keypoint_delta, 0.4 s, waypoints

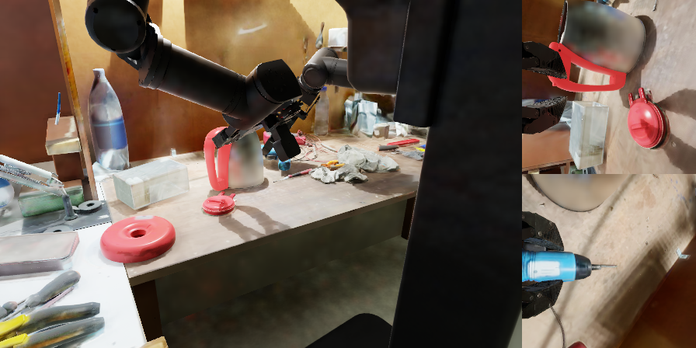R 15 366 1137, -48 85 24, 31 -10 95, 41. L -101 251 854, -56 59 58, -66 10 -74, 29. Camera 410, 0 37 93, 100 0 0

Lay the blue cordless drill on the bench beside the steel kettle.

R499515499513497539487505461 L500500500497500497503499504
